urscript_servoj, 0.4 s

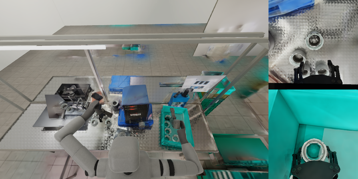R joints 2 59 -3 -97 70 54 -14, 493 -430 26, 63 1 -78, 1 -100 0, 68. L joints -118 51 129 -86 -23 14 -76, 456 322 108, 0 0 -100, -98 21 0, 72. Camera -51 -53 1168, 66 2 -75, 0 -100 -2
servoj([0.0358, 1.0241, -0.0606, -1.7014, 1.2284, 0.9501, -0.2464]) # right
rq_move(15) # right
servoj([-2.0630, 0.8882, 2.2593, -1.4956, -0.3992, 0.2493, -1.3181]) # left
rq_move(2) # left

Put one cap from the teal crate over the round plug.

servoj([-0.1731, 1.1334, 0.1435, -1.8296, 1.3456, 0.8647, -0.2772]) # right
rq_move(53) # right
rq_move(0) # left
